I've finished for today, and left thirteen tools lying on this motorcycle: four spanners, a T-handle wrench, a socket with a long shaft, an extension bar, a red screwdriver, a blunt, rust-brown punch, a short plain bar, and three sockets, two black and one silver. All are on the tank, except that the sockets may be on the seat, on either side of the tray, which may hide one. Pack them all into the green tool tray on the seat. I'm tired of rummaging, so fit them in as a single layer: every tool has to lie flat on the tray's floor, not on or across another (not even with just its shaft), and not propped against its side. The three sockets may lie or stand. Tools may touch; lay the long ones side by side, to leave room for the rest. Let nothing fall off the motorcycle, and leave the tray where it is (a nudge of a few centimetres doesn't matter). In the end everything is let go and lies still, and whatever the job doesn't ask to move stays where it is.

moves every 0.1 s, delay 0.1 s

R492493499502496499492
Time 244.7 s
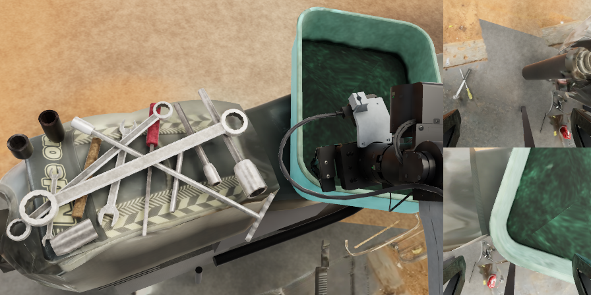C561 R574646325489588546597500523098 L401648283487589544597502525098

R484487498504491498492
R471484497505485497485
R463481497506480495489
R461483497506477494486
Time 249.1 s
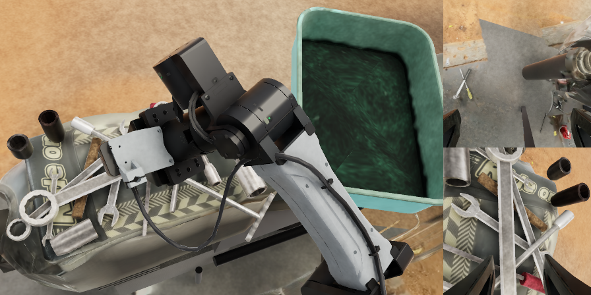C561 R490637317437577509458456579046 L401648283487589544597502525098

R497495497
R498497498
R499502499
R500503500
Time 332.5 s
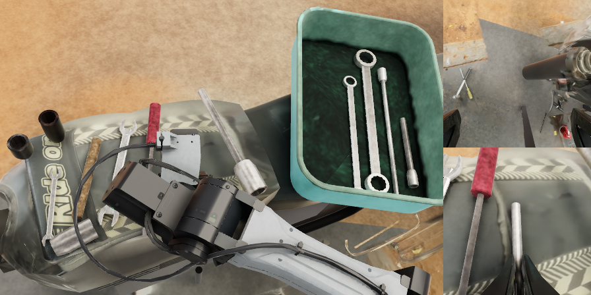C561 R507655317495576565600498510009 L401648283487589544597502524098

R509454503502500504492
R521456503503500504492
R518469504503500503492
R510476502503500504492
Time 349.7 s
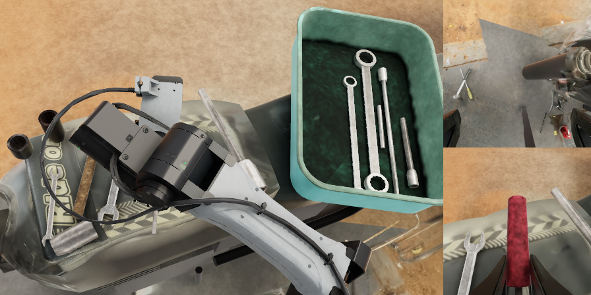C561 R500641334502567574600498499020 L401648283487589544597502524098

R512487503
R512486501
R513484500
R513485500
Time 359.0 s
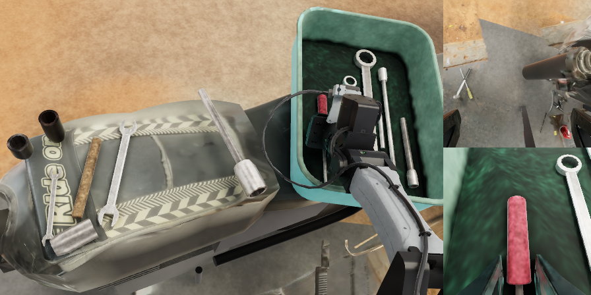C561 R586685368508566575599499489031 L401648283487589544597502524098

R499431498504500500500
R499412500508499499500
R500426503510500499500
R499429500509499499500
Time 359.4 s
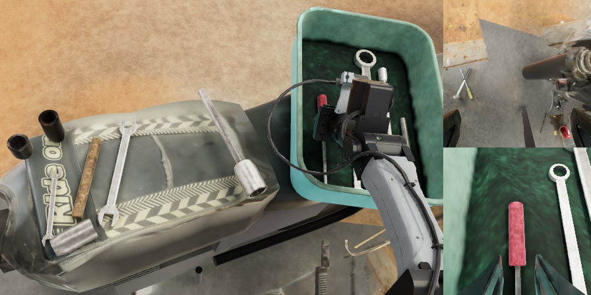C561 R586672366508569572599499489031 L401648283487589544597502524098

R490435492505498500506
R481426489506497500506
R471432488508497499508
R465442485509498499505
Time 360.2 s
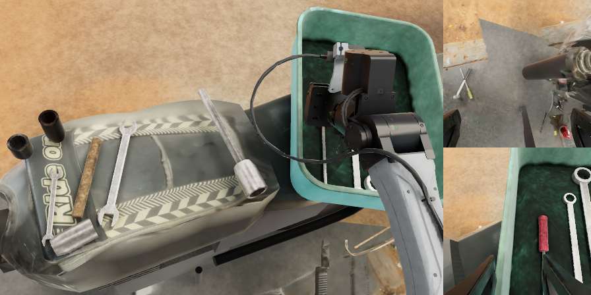C561 R570648359502569572600498499045 L401648283487589544597502524098

R468471480507503501500
R468472480507503501500
R469475480507504501500
R469476481506504502500
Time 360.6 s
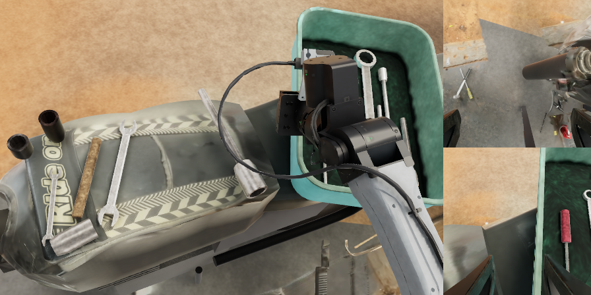C561 R556647353500569573600497503046 L401648283487589544597502524098

R469476481506504502500
R470476482507504502500
R470479484506504502500
R469483484505504502500
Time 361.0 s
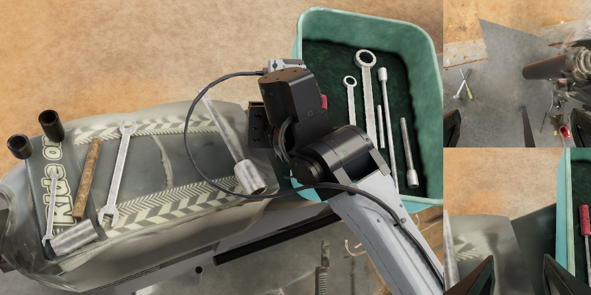C561 R543645346497568573600497506046 L401648283487589544597502524098

R469485487505504502500
R468487487504504502500
R467487487504504502500
R467486487505504502500
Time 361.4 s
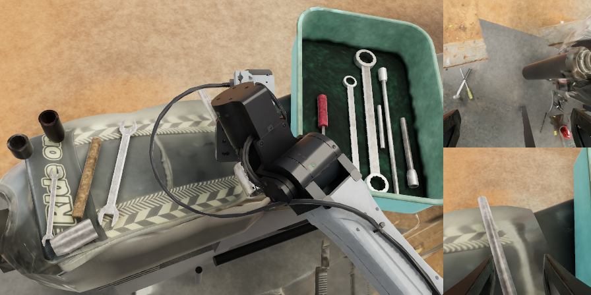C561 R530644340496568573600497509046 L401648283487589544597502524098

R467486487505504503500
R467486487505504503500
R467486487505504503500
R466487487504504503500
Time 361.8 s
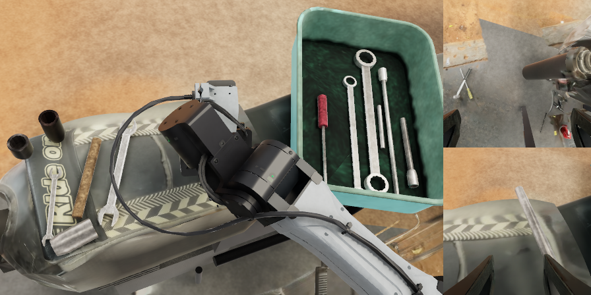C561 R517644334494567574599497511046 L401648283487589544597502524098

R466487487504504503500
R466487488505504503500
R466489487505504503500
R468489488505504503500
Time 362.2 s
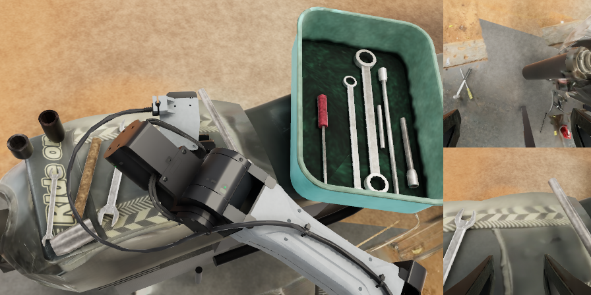C561 R504644328493568573599496513046 L401648283487589544597502524098

R472490490505504503500
R478489493505504504500
R484490494505504504500
R487490495504504503500
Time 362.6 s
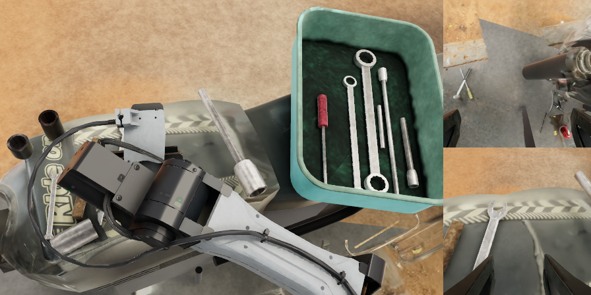C561 R493645324493567574599496513046 L401648283487589544597502524098

R490491495504504502500
R490491496504503502500
R493491497504503502500
R494490497504503502500
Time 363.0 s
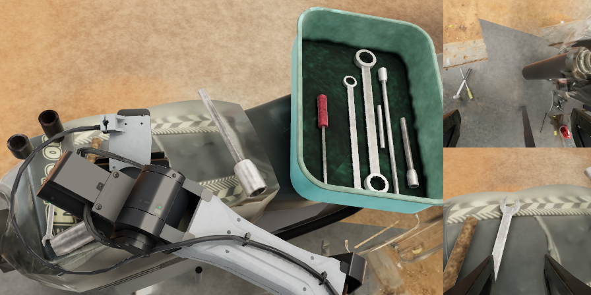C561 R489646322493567574599497512046 L401648283487589544597502524098

R494491497504503502500
R493492497504502502500
R495492498504502502500
R498491499504502501500
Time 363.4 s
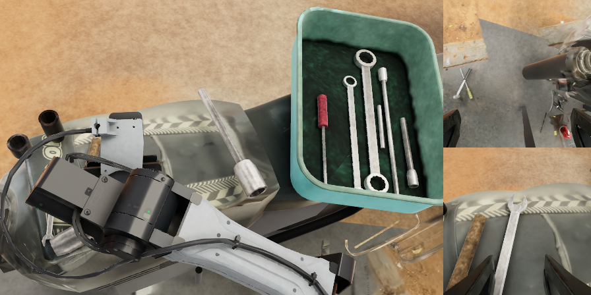C561 R487646320493567574599497512046 L401648283487589544597502524098

R500490500504503501500
R501490500504502501500
R501491500504502502500
R501491500504502501500
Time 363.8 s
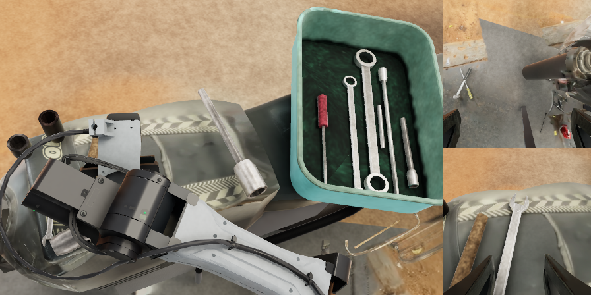C561 R486646320493567574599497512046 L401648283487589544597502524098

R501492500503502501500
R501493501502502502500
R501497501
hold
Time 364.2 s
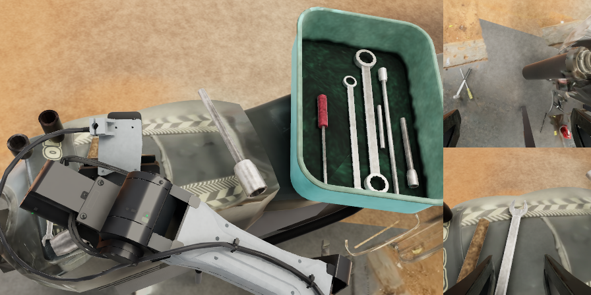C561 R487643320493564576599499510046 L401648283487589544597502524098

hold
hold
R498503501
R496505503
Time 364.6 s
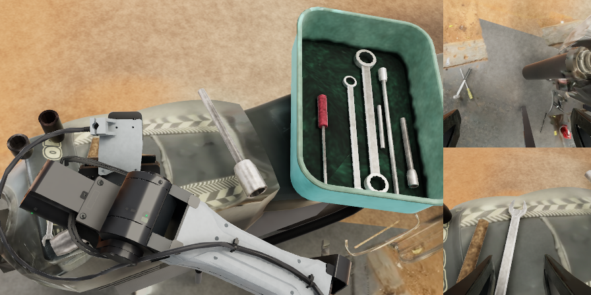C561 R487643320493564576600499510046 L401648283487589544597502524098

R496505503
R495506504
R494506505
R495507505499499500500
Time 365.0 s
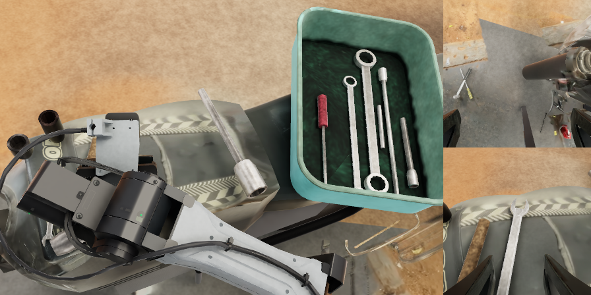C561 R486645321494564576600498510046 L401648283487589544597502524098

R496509505
R496511505
R497512504
R498516504497499497500
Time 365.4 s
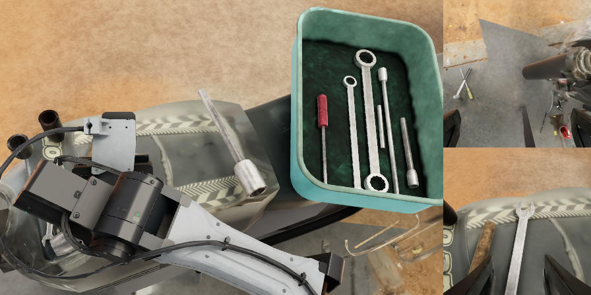C561 R484645321492564577600501510046 L401648283487589544597502524098

R499517503497499497500
R498516503497499497500
R499518503497499497500
R500517502497499498500
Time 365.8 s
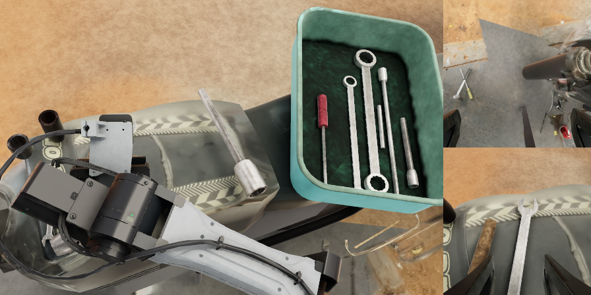C561 R483647322493564576600500510046 L401648283487589544597502524098

R501517502497499498500
R502513502497499499500
R503510502
R504509501
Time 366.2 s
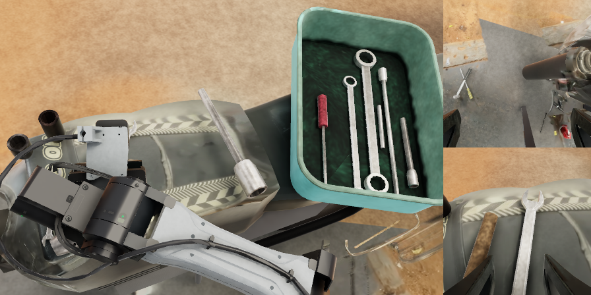C561 R482652322494565576599498510046 L401648283487589544597502524098

R506508501
R507505501
R508502500
R508504500
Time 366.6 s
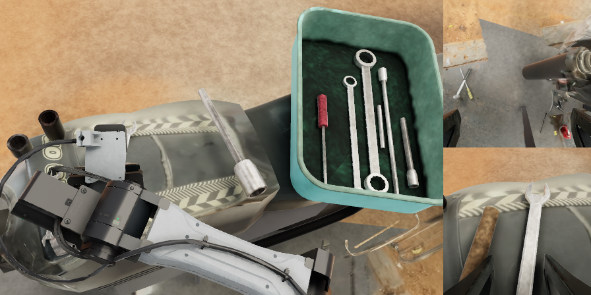C561 R481655322494565576599498510046 L401648283487589544597502524098

R508507500
R508509500
R508508500
R508508500497499498500
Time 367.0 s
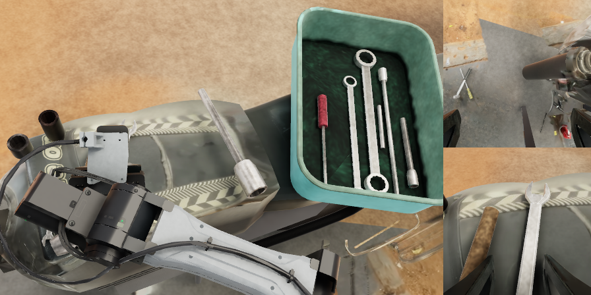C561 R481656322492564576600500510046 L401648283487589544597502524098

R508508500497499497500
R508508500497499497500
R508508500497499497500
R500500500500500500500
R500500500
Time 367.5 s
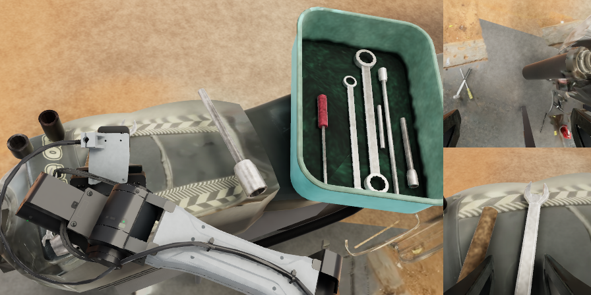C561 R481656322492564576600501510046 L401648283487589544597502524098

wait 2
R500501500
R500502500
R500502500500500500460
R500502500500500500460
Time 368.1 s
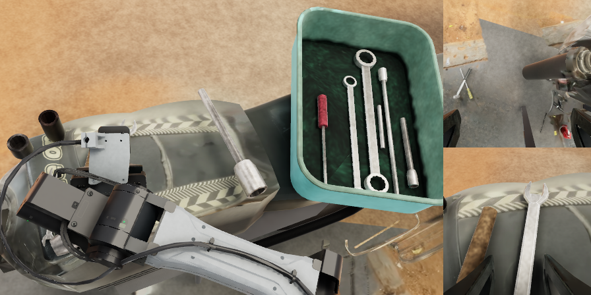C561 R481656322492564576600501510035 L401648283487589544597502524098

R500502500500500500477
R500502500499500500489
R500503500499500500489
R500502500499500500489
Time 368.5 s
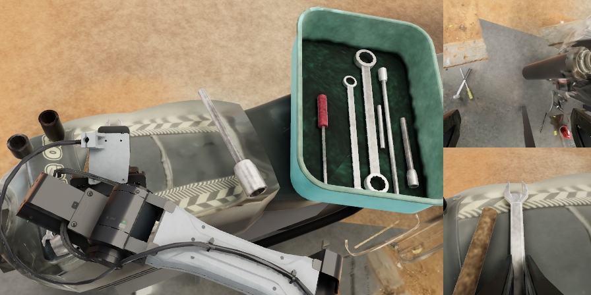C561 R481656322492564577600501510012 L401648283487589544597502524098

R500496500
R500489500
R499475500501499501490
R495462502503499503490
R505451503505500505490
R516446502506500505490
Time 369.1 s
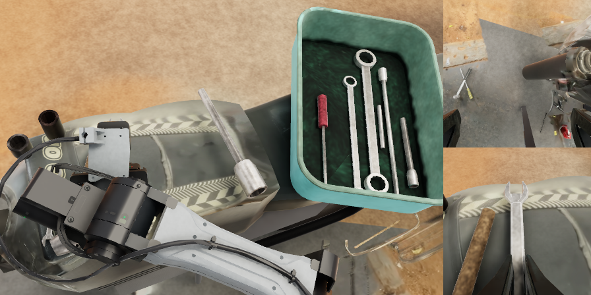C561 R483651321493566575599498511012 L401648283487589544597502524098

R521456502505500504490
R520465503505500504490
R520469501504500504490
R520469499504500504490
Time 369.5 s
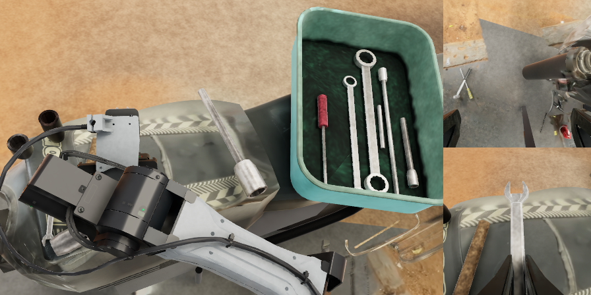C561 R486644322493566575599498511012 L401648283487589544597502524098

R519472499504501504490
R517476500503501503490
R517479500503501502490
R516478500503500503490
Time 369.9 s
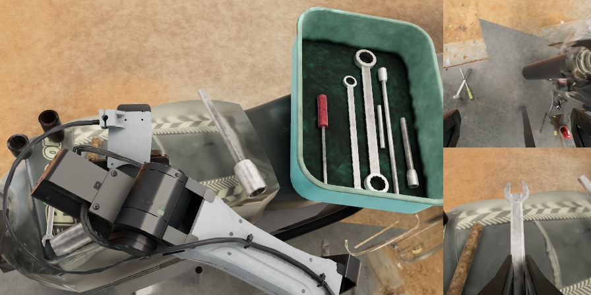C561 R490641322493565575599499511012 L401648283487589544597502524098

R516477499503500503490
R513477499504500504490
R511479500504501503490
R509481500504501503490
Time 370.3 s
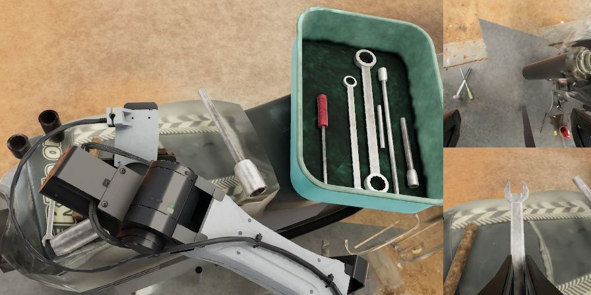C561 R492640321493566575599498511012 L401648283487589544597502524098

R508481500504501503490
R507480501504501504490
R507480501504501504490
R507480501504501504490
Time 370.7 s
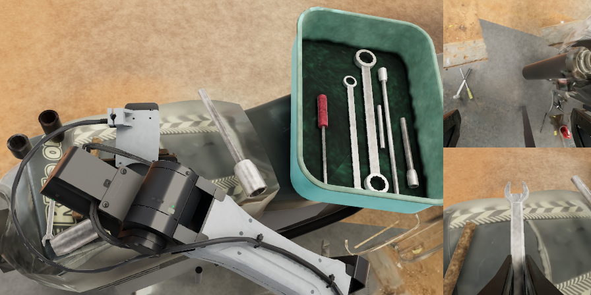C561 R492640321493566575599498511012 L401648283487589544597502524098

R506483501504500503490
R505487501503500502490
R502493501
R499499502
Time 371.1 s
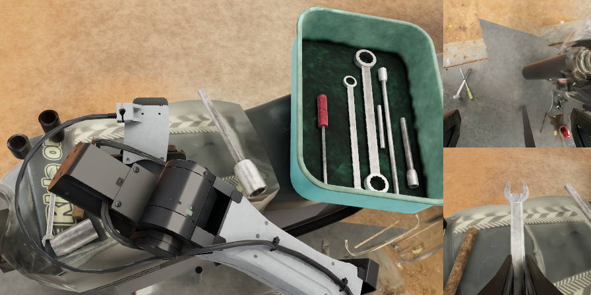C561 R494635321491564577599501511012 L401648283487589544597502524098

R498503501
R498503501
R498503500
R498503500
R498503500
R498503500
R499503500
R499503500
R499503500
R499503500
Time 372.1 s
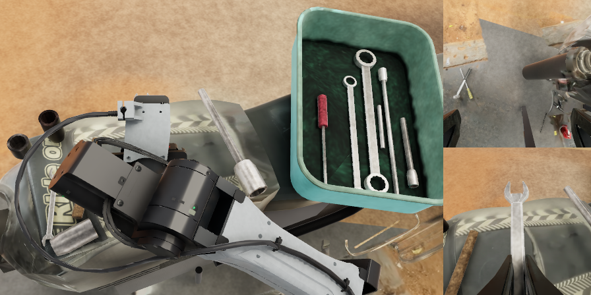C561 R494634321491563577599501511012 L401648283487589544597502524098

R499503500
R499503500
R499503500
R499503500
R512504504
R525505509499501499490
R540501511
R546491510499501502490
R545488507
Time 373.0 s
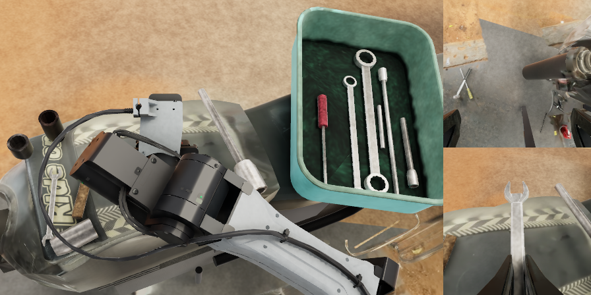C561 R501639326495564577600499507012 L401648283487589544597502524098

R542492508499499502490
R540499508498499500490
R539501508497499499490
R538501508497498500490
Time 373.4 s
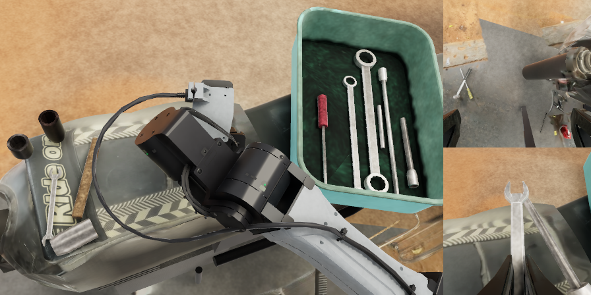C561 R516637331497564577600500503012 L401648283487589544597502524098

R538499508498498501490
R538499507498498501490
R537499507497498501490
R536500508497498501490
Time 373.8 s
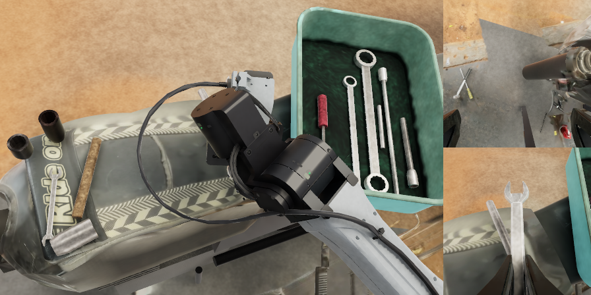C561 R531638336501566575600500499012 L401648283487589544597502524098

R534500508497497501490
R534500508497497501490
R534500508498497501490
R533500508498497501490
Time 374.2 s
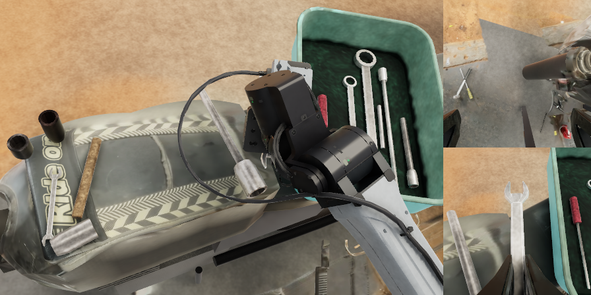C561 R545639342504568573600499495012 L401648283487589544597502524098

R532500508498496501490
R532499509498496502490
R531499508498496502490
R531499508499496502490
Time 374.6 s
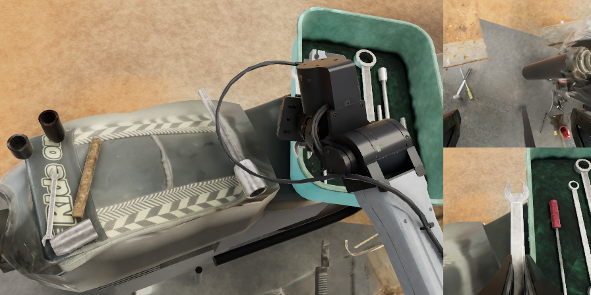C561 R559640347508570571600498491012 L401648283487589544597502524098

R530499509499495502490
R529500510499495502490
R528501511499495502490
R528503514499495502490
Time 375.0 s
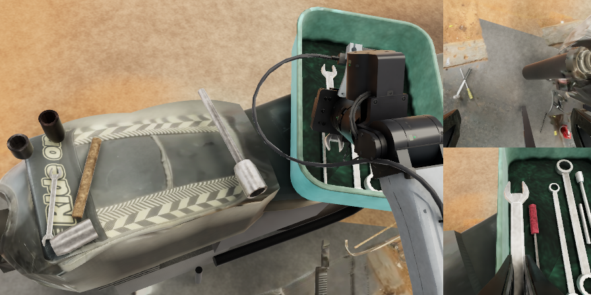C561 R574641350510571570599498488012 L401648283487589544597502524098

R527506516498495502490
R524513517498495502490
R521518516500495503490
R519522514500495503490
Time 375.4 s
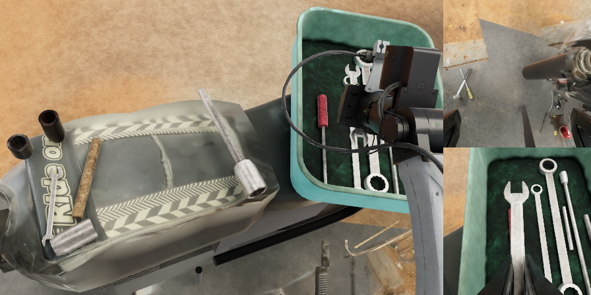C561 R587644355513572568599497485012 L401648283487589544597502524098

R513535509498495503490
R508540508498495503490
R504543505497495503490
R501542503498495503490
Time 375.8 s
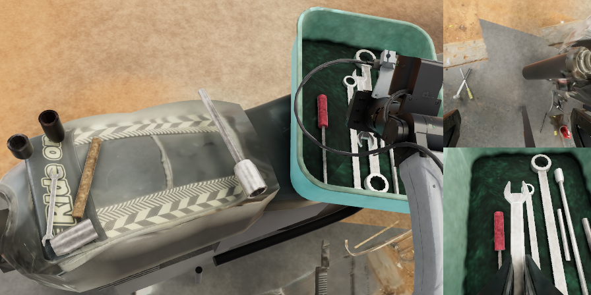C561 R594655359513572568599497484012 L401648283487589544597502524098

R498540502500495503490
R496540500500495503490
R494534498500496503490
R493525498501496502490
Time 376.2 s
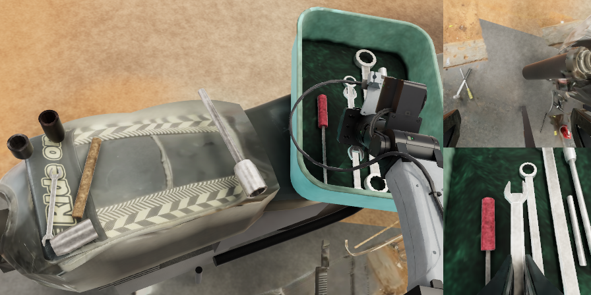C561 R596671360512574566599497485012 L401648283487589544597502524098

R493518499502496502490
R493513500502496502490
R493507500502497503490
R493505500502497503490
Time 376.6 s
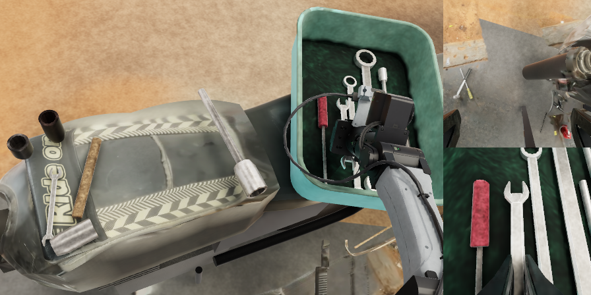C561 R596679359512574566599497486012 L401648283487589544597502524098

R493504501502497503490
R493505501502497503490
R493505501502497503490
R493506501502497503490
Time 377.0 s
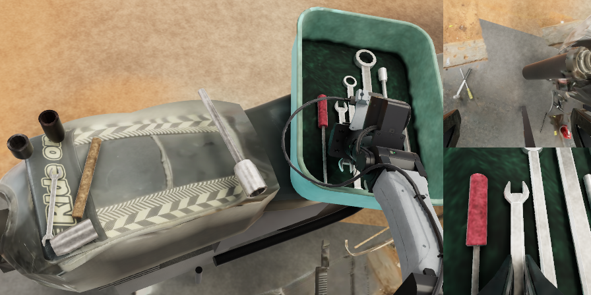C561 R596681359512574566599497486012 L401648283487589544597502524098

R493506501501497503490
R493506500501497503490
R493505499500497503490
R493504499500497503490
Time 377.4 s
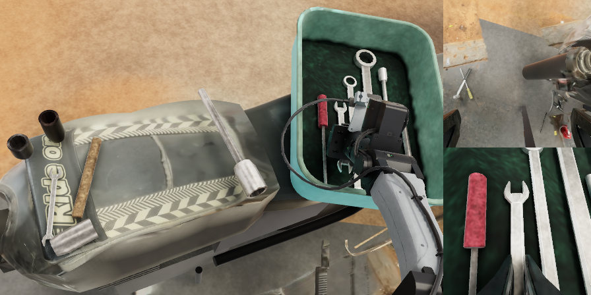C561 R596683360512572568599497486012 L401648283487589544597502524098

R493504498499497503490
R493504498499497503490
R493504498499497503490
R493504498499497503490
R494504498499497503490
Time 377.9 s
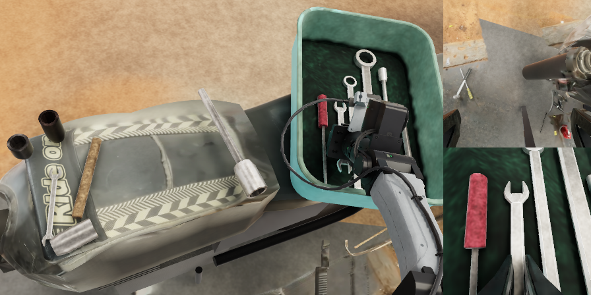C561 R595683360511572568599497486012 L401648283487589544597502524098

R495503498499498502490
R497503498
R498503498
R499503499
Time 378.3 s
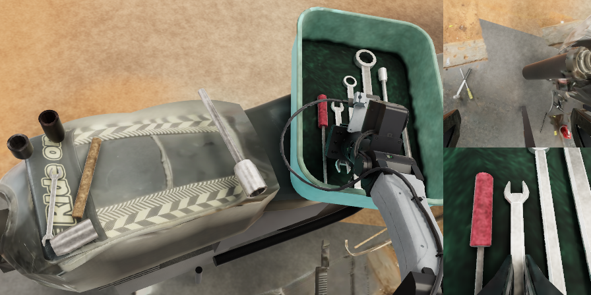C561 R594683360509572569599499488012 L401648283487589544597502524098

R499503499
R499503499
R500503499
R500503499
R500502499
R500502499
R501502500
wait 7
R500501500500500500514
R500501500500500500513
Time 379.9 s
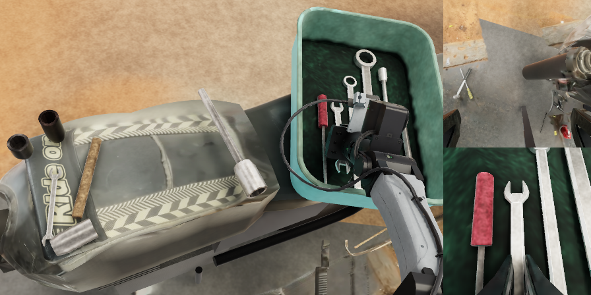C561 R594683359508573568599499488013 L401648283487589544597502524098

R500501500500500500510
R501492505
R501493505
R501493505
